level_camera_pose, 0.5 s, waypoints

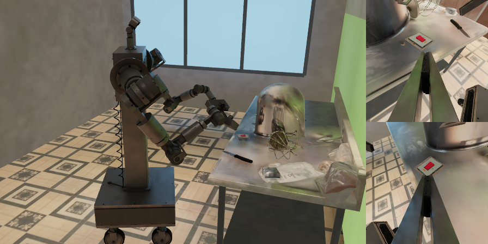R 321 764 1997, 53 59 61, 68 14 -72, 0. L 306 778 2226, 43 48 -76, -82 -13 -55, 0. Base. Camera 891, 0 34 94, 100 0 0
R580691749553559561568514428000 L576695807543548424418487445000 B500500500

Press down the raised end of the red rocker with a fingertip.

R594703760552558562568514428000 L590707788544549424418486444000
